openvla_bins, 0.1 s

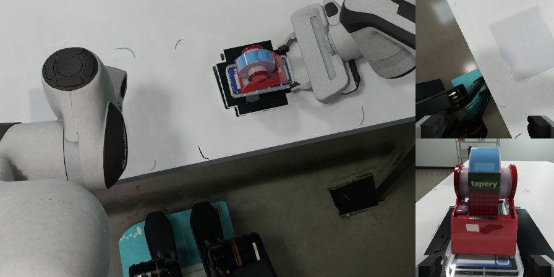R 168 -145 1274, -81 37 45, -22 -91 34, 77. L -172 17 1033, -1 37 93, 22 -91 36, 76. Camera 1157, 0 -37 -93

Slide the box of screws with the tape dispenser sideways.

128 128 128 128 128 128 255 128 128 128 128 128 128 254
